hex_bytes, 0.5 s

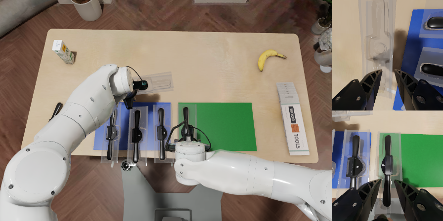R 66 796 113, 5 93 35, 100 -4 -2, 31. L -154 801 325, 4 97 25, 14 24 -96, 28. Camera 854, -1 96 29, 100 1 0

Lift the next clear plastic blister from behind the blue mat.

7FC80A7A58087FB7FB307800800800800800800D8C
